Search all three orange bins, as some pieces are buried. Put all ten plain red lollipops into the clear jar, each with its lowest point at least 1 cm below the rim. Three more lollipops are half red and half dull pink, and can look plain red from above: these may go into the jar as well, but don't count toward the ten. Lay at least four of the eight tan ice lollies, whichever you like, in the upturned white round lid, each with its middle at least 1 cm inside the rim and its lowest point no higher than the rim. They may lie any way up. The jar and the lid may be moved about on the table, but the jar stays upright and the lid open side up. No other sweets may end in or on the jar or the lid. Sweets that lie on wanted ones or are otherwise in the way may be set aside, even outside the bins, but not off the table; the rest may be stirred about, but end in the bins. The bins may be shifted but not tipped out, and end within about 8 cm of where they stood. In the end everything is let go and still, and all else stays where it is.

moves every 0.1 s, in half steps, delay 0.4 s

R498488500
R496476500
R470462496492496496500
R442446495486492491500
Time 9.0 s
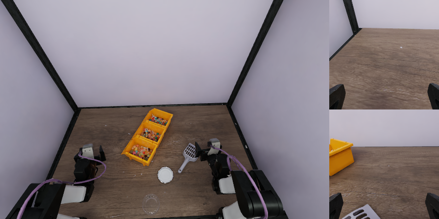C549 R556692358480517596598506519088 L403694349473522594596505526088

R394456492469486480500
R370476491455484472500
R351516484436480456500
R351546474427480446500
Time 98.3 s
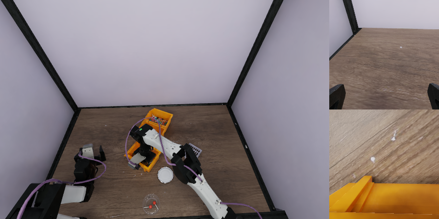C549 R473715333488595472416506554009 L403694349473522594596505526088

R500512500
R500512500
R500512502
R500512502
R500512502502500500514
R500512502502500500514
R500512502502500500510
R498514504
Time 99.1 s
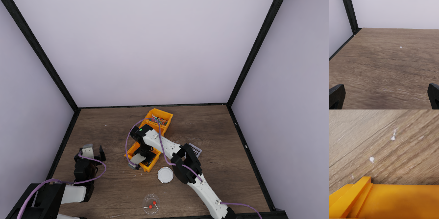C549 R473715333488595472416505554009 L403694349473522594596505526088

R498514504
R498512504
R502528504502498496500
R504544504502498492500
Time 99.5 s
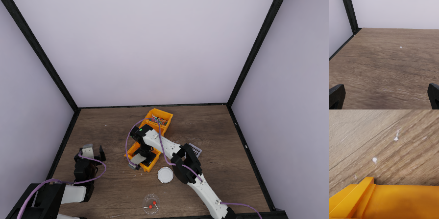C549 R474715332489595471416507554022 L403694349473522594596505526088

R504542504502498492500
R502542504502498494500
R502540502500498494500
R504540502500498494500
R502540502500498494500
R502540502500498494500
R504540502500498494500
R504540502500498494500
R502532500
R502532500500498496495
R502532500500500496495
R502532500500500496494
R504530498498500494494
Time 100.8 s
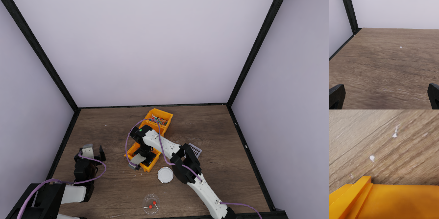C549 R474716333489595472416507554022 L403694349473522594596505526088

R504530496498500494494
R506530496498500494494
R508530494498500494495
R508530494496500492495
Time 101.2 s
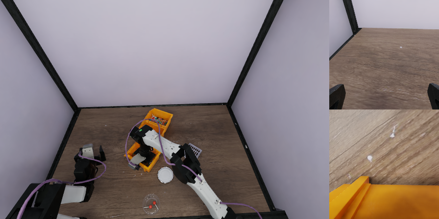C549 R473716333488595473416505554015 L403694349473522594596505526088

R508530494496500492495
R508530494496500492507
R508530494496500492500
R508530494496498492500
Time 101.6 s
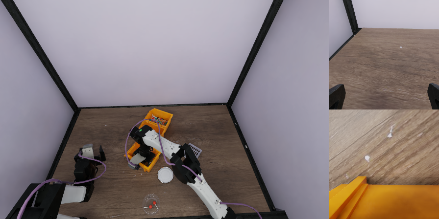C549 R473716334488596473416505554012 L403694349473522594596505526088

R508530494496498492500
R508530494496498494500
R508530494498498494500
R508530494498498494500
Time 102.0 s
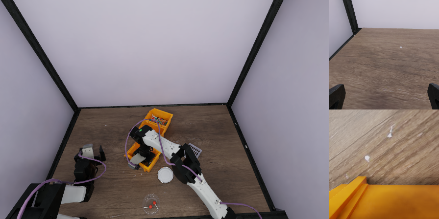C549 R473716334488596473416505554012 L403694349473522594596505526088

R508530494498498492500
R508530494496498494500
R506522496
R504514496498500496500
R504492498500500498500
R504472502500500502500
R508444504502500504500
R510414509504500506500
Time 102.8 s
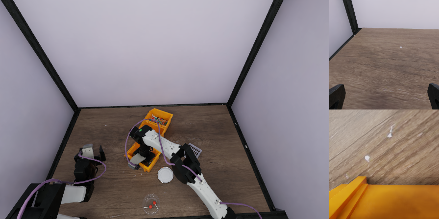C549 R473716334488595473416505554012 L403694349473522594596505526088

R509384517509498515500
R511362525515498521500
R517356527519498525500
R516352529520498529500
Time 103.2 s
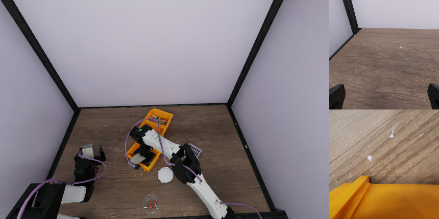C549 R473714333489595472416506554012 L403694349473522594596505526088

R515376521519496525500
R513404511517496519500
R533436486518496505500
R556458465522498493500
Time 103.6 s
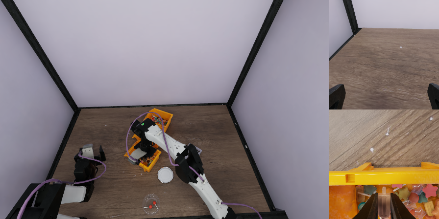C549 R475700337483596478417498555012 L403694349473522594596505526088

R591474441531500482500
R606476438543502478500
R597490443545502482500
R584504459543502488500
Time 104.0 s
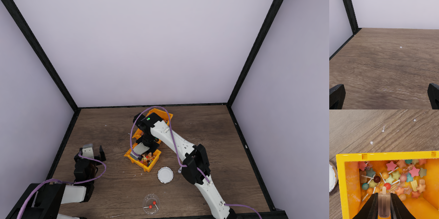C549 R480693335482597482417495555012 L403694349473522594596505526088

R557516485532504496500
R534522500524504499500
R509510515518504505500
R497500516514502507500
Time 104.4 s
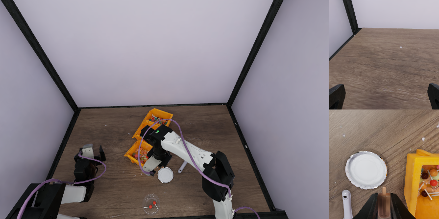C549 R498692321496600494415500553012 L403694349473522594596505526088

R493490514512500509500
R493486512512500507500
R496486508510500507500
R498486508508500504500
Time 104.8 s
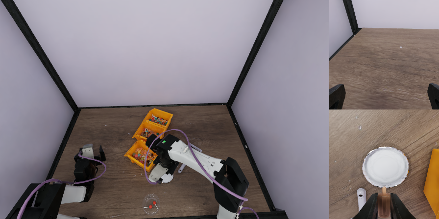C549 R503696319499600499416500554012 L403694349473522594596505526088

R498486506508500506500
R498486506508500506500
R498486506508500504500
R498486506508500504500
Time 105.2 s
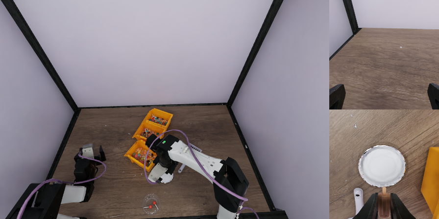C549 R503696320498600501416498554012 L403694349473522594596505526088

R500486504508500504500
R500486504508500504500
R498486504508500506500
R500486504508500506500
R504490500508500506500
R510492497508500504500
R521504491508500504500
R525514487508500506500
R521538491508500506500
R510556499508500506500
R498570508510500509500
R491578514510500509500
